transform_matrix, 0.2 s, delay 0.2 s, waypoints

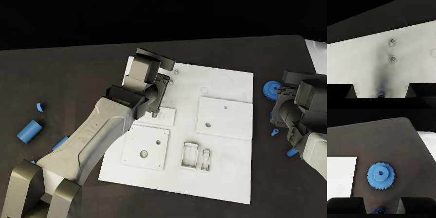R 454 -358 26, 72 -17 -67, -23 -97 0, 12. L 513 -14 21, 58 -29 -76, -46 -89 0, 26. Camera 154 -14 735, 42 -4 -91, -7 -100 1
right matrix: 0.653 -0.227 0.723 0.454 -0.154 -0.974 -0.168 -0.358 0.742 -0.001 -0.670 0.026; gripper: 0.012
left matrix: 0.678 -0.456 0.576 0.513 -0.350 -0.890 -0.293 -0.014 0.647 -0.003 -0.763 0.021; gripper: 0.026

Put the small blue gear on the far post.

right matrix: 0.656 -0.231 0.718 0.466 -0.158 -0.973 -0.168 -0.338 0.738 -0.003 -0.675 0.089; gripper: 0.006
left matrix: 0.656 -0.449 0.606 0.510 -0.333 -0.893 -0.302 -0.003 0.677 -0.004 -0.736 0.101; gripper: 0.035
